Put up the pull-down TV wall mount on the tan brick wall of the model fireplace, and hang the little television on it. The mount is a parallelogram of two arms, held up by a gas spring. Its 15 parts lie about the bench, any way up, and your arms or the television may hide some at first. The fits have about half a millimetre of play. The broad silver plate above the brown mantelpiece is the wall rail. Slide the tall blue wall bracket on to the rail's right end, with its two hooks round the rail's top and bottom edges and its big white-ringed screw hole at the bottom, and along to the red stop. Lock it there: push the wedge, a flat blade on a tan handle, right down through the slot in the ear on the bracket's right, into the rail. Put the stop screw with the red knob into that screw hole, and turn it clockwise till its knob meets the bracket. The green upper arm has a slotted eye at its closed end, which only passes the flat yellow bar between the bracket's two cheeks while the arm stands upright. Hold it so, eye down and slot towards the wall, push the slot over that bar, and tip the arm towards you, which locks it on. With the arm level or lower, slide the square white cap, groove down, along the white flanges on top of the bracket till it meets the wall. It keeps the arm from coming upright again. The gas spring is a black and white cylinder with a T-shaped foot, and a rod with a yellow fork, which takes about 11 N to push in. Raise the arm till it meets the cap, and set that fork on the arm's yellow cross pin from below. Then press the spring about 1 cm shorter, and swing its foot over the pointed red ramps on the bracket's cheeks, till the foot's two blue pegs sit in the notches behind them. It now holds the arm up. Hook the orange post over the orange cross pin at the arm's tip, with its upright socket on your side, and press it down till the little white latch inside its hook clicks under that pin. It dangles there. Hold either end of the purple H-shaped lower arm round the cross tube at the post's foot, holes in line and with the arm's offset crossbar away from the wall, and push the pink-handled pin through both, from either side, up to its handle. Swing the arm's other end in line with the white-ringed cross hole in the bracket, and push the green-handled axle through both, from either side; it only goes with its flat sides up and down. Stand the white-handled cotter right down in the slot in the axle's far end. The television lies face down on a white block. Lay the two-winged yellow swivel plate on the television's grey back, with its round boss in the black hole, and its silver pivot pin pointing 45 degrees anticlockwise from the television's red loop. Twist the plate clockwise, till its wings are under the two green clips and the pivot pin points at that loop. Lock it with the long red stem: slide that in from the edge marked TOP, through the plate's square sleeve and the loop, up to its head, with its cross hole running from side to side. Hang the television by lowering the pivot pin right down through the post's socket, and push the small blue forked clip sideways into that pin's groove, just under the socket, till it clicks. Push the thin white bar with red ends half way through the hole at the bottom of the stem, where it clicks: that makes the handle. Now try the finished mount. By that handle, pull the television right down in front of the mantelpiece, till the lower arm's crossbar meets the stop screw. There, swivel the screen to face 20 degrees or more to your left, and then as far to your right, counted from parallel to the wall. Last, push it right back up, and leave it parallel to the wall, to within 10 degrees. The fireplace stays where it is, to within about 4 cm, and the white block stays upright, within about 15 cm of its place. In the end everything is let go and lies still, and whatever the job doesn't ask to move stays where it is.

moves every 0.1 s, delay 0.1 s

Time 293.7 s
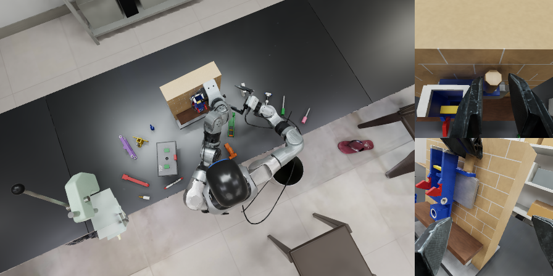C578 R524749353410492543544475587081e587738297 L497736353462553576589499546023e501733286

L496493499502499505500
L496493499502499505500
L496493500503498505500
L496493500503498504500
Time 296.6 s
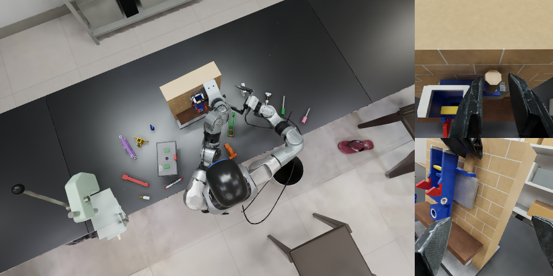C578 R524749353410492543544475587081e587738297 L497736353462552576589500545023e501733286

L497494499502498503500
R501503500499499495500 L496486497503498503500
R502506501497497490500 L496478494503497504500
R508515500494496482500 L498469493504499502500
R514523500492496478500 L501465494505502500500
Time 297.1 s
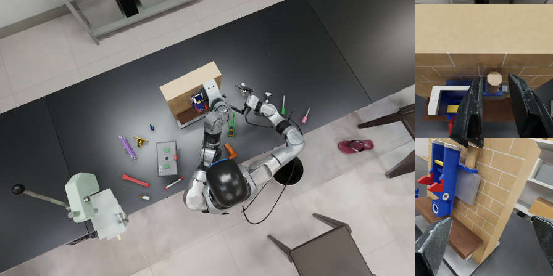C578 R524750353409500541539473588081e587736297 L496733352460551576588501547023e501732286

R525531499490497473500 L507466500506510497500
R532534497489498471500 L512467504508517494500
R541534494487499469460 L517463504511523492500
R546533492486500470460 L521459501513526491500
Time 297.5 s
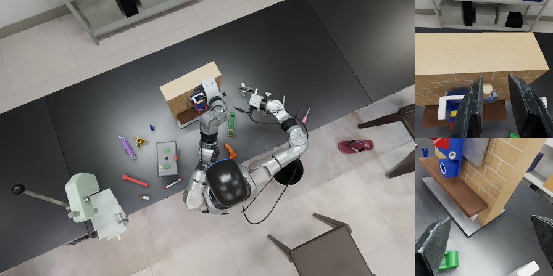C578 R533759352412532535527472592075e588729295 L498722352473548584593492535023e499726286

R553531490485502471462 L521453495515527490500
R557530488484504471481 L521452490515527490500
R562526485484506471493 L520450483516527491500
R565524482483508471500 L517449479516527491500
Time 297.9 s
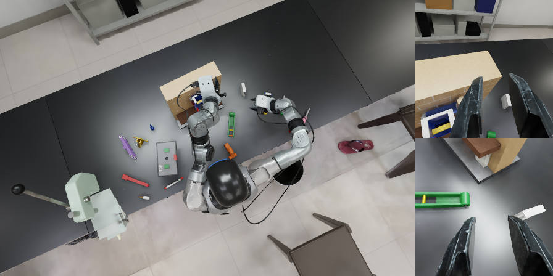C578 R550769348430566528520481596031e588723292 L503708351507535593597474502023e493722286

R567520479483510473500 L512448474518526491500
R568518476483512473500 L507448470519525491500
R568514473484514474500 L494448466521522491500
R568511471484515475500 L482449464523520491500
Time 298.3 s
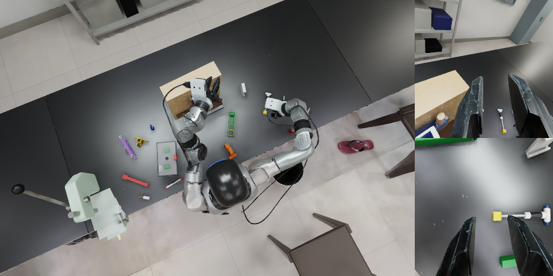C578 R572774341457588519525492596031e588718289 L504691344538512592588464468023e485718285

R562508470485515478500 L465460468523514492500
R557505470487515480500 L452473474523508494500
R550502472489514482500 L447491483521500499500e450527490
R544502473490514484500 L446501489519495501500e453533486
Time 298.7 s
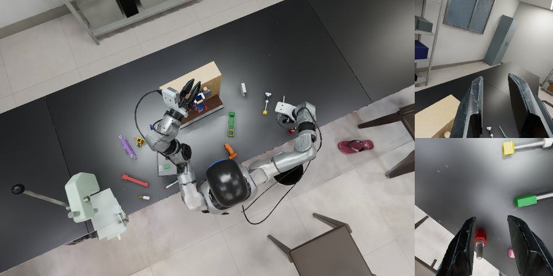C578 R591776332482598509539498592031e588714287 L486679335548482586578465449023e470721283

R534503477492512488500 L452514493516491506500
R529503479493510490500 L455521495514488509500
R522503484495507492500 L458532496511485513500
R518502487496506494500 L460539497509483515500
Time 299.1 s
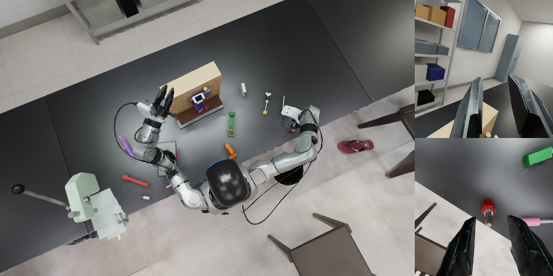C578 R600777326495600503549500587031e587712285 L465687333538469587586476454023e455736277

R513501491498504495500 L472547495506485519500
R511501493498503496500 L481551493505486521500
R509500494498502497500 L496554491503490523500
R509501495498502498500 L507555489501494524500
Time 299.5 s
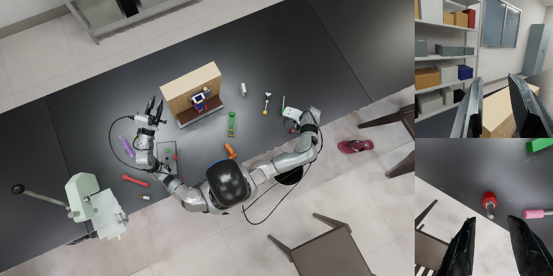C578 R602777324497600502551500586031e587711285 L453707332527473592595495470023e449753266

R509501495498502498500 L518552486500498523500
R509501495499502497500 L524551485499501522500
R508501495498502497500 L530547482498504519500
R508501495498502498500 L533545481498506517500
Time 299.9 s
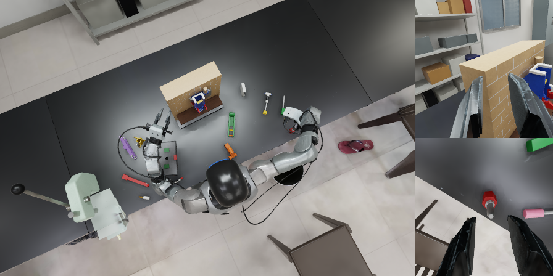C578 R602777324497600502551500586031e587712285 L458729327532484593594517471023e450766253

R508500496498502498500 L534538480498508513500
R508500496499502498500 L533533480498509511500
R508500496499502497500 L530525481499508508500
R508500496499502497500 L527521482499507507500e510511483
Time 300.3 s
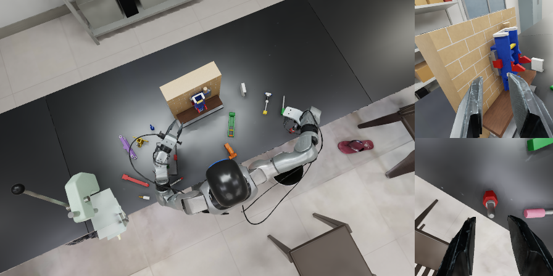C578 R602777324497600501551500586031e587712285 L469744320542493590588527461023e453773242

R508500495499502497500 L521515486500506505500
R508500496499502498500 L517512489499505504500
R508500496499502498500 L511509492499503503500
R508500496498502498500 L508506494500502502500
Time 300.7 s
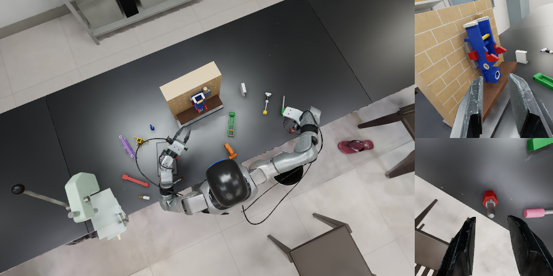C578 R602777324498600502551500586031e587711285 L477749315549497587584530454023e456775238

R508501496498502498500 L504504497
R507500496499502498500 L502502499
R507500496499502497500
R507500496499502497500
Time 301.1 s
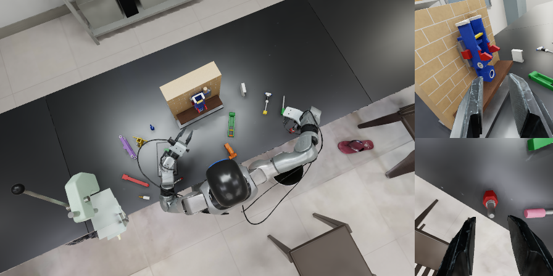C578 R602777324497600501551500586031e587712285 L478750314550497586583531453023e456776236

R508500496499502497500
R508499497499502498500
R508499497
R508499497499502497500
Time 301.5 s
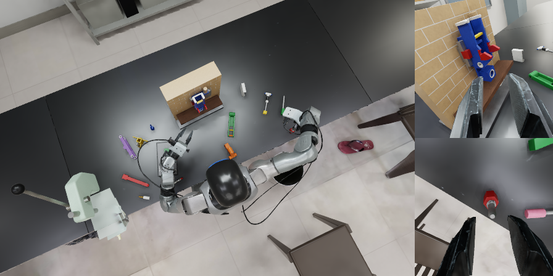C578 R602777324498600501552500586031e587712285 L478750314550497587583531453023e456776236

R507500497
R507500497
R507500497
R507500497
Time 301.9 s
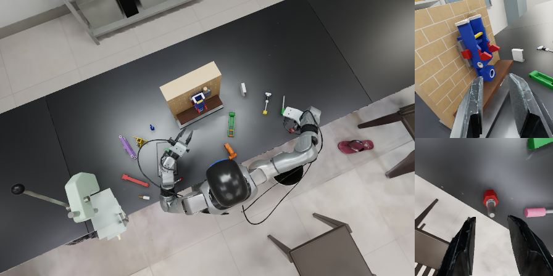C578 R602777324498600501552500586031e587712285 L478750314550497587583531453023e456776236

R507500497
R507500497
R507500497
R507500497
R507500497
R507500497
R506500497
R505500497
R504500497
R504500497
R504500498
R504500498
R504500498
R503503498500498499500
R504506498500496499500
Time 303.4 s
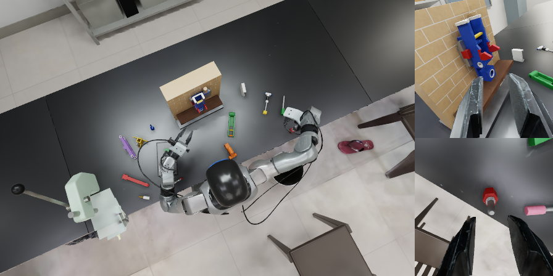C578 R603777323499600501552500585031e587712285 L478750314550497587583531453023e456776236

R503509498500494499500
R503510498499494499500
R503510498499494498500
R503507498499496499500
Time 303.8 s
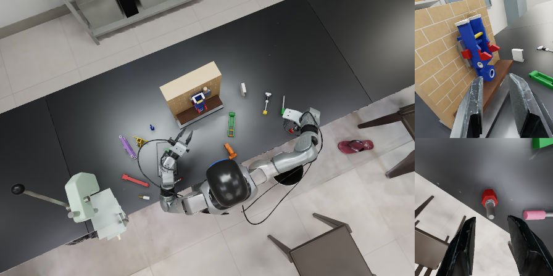C578 R603780324499600501545499589031e587713286 L478750314550497587583531453023e456776236

R504506497
R503507497
R504507497
R504507497
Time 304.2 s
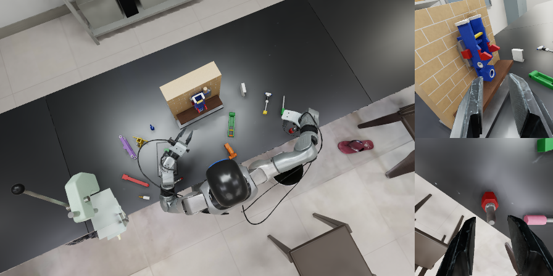C578 R603782324499600501543499590031e588713286 L478750314550497587583531453023e456776236

R504507497499500498500
R504507497
R504505497
R503505496
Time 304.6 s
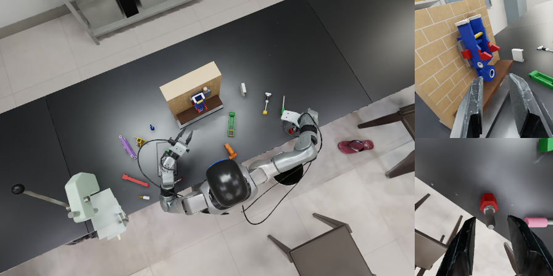C578 R603784324500600502542499591031e588714287 L478750314550497587583531453023e456776236

R503506496
R503507496
R503507496
R504507497
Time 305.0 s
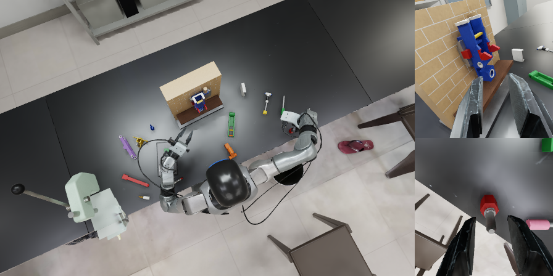C578 R603785324500600502542499591031e588715287 L478750314550497587583531453023e456776236

R504507497
R505506497
R505504496500501499469
R504502496499501499469
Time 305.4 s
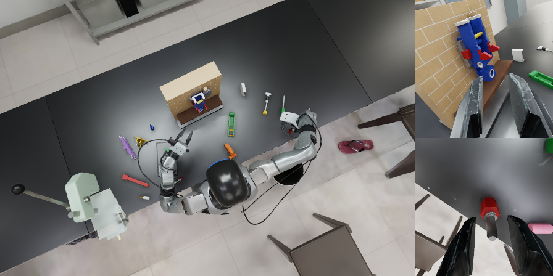C578 R603787324499600501542499591024e588716287 L478750314550497587583531453023e456776236

R503501497499500499484
R503501497499500499492
R502501498499501499492
R502501498499501499492
R502501497
R502501498
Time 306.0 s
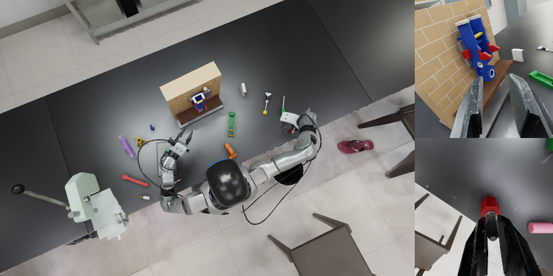C578 R603788323500600501542499591009e588716287 L478750314550497587583531453023e456776236

R501501498
R502501498
R502501498
R502500498
R502501498
R502501498
R502501498
R502501498
R502501498
R502501498
R502501498
R502501498
R502500498
R502500498
R502501498
R502501498
R502501498
R502501498
R502501498
R502501498
R502500498
R501500498
R501501498
R501493498
R501486498
R501482498
R500482500
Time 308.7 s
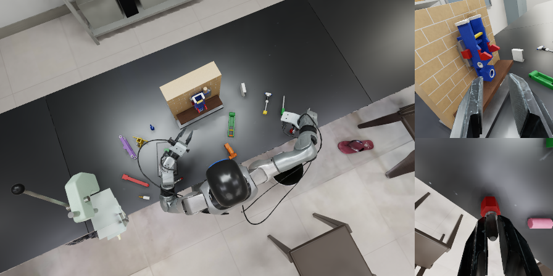C578 R604785323501600501543499590009e588715287 L478750314550497587583531453023e456776236

R499487501
R499490501
R500494501
R500496501
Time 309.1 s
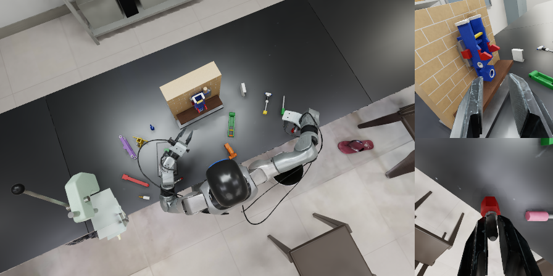C578 R604781322501600500543500590009e587713286 L478750314550497587583531453023e456776236

R499497502
R499497502
R499497502
R500498501
R500498501
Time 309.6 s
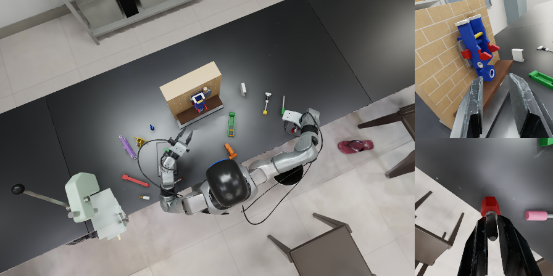C578 R604781323501600500543500590009e587713286 L478750314550497587583531453023e456776236

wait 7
R493497506502501503492e500501500
R476490519505504511492e501503501
R452478534509508523492e502505503
R428462543511510536492e502508505
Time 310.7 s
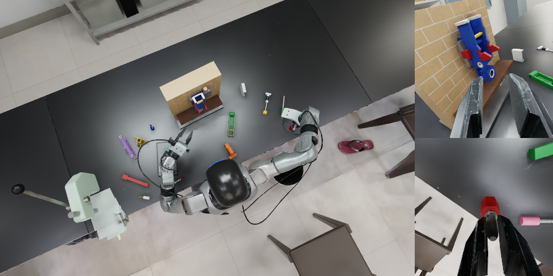C578 R599778327493600504545499590009e587713286 L478750314550497587583531453023e456776236

R410442541510508547492e502508507
R403424530507503554492e501507508
R410415513503496553492e499506508
R428420500501492546492e499504507
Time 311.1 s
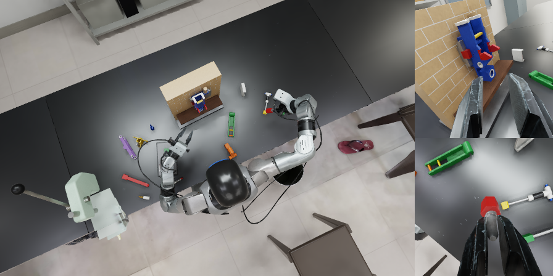C578 R569757340444581518547514587009e588715288 L478750314550497587583531453023e456776236

R453441494500492532492e499503505
R476469495500495517492e499501503
R489488497500497508492
R494495499500498504492
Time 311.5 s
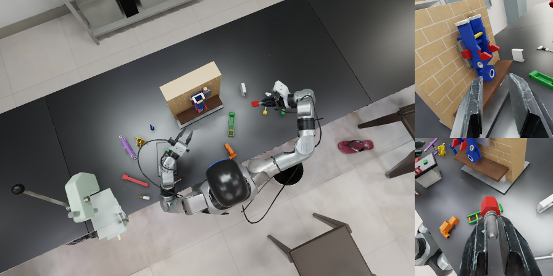C578 R555739340419557514535527589009e588716289 L478750314550497587583531453023e456776236

R495496499500498503492
R496497499
R495498499
R495498499
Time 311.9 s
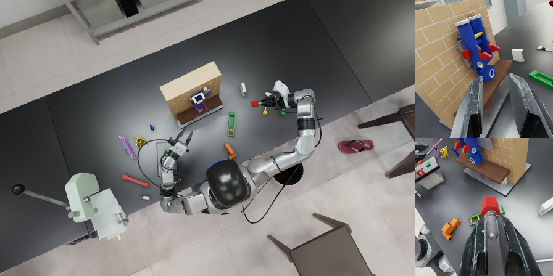C578 R554739340418556513534528590009e588716289 L478750314550497587583531453023e456776236

R495498499
R495498499
R496498500
R496498500
R496498500
R496498499
R496498499
R496498499
R496498499
R496498499
R496498499
R496498499
R496498499
R496498499
R496498499
R497498499
R497498500
R497498500
R497498500
R495499500e500501501
R488501501500497503492e499503505
R478504501498494505492e498507509
R467506500497492508492e497512514
R458507499495490510492e495515517
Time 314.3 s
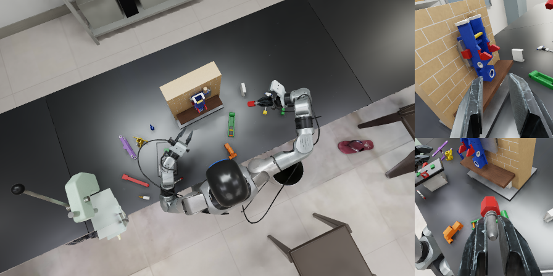C578 R550740340416553509529531591009e587718292 L478750314550497587583531453023e456776236

R450507495494489513492e494520519
R444504491493488516492e492524521
R441502485492487517492e490527520
R439497480491486519492e486530521
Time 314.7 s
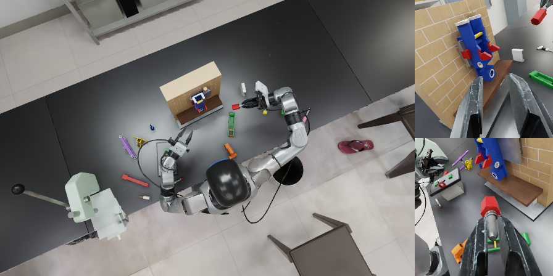C578 R533745339408540494513543590009e585726299 L478750314550497587583531453023e456776236

R440493474490485520492e484533519
R444489469488486521492e482536517
R448482466488486521492e479538513
R455477463488487521492e477539509
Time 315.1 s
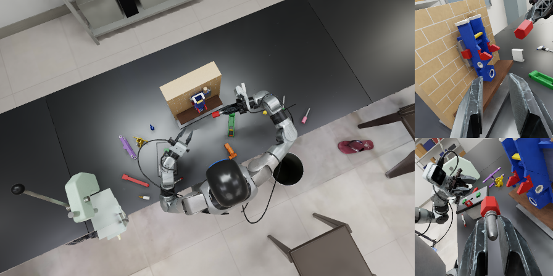C578 R509745329405511472483558580009e577741306 L478750314550497587583531453023e456776236

R463473463489488522492e475539505
R472470464489489522492e475538501
R480467466490490521492e473536497
R487467468490491520492e473533494
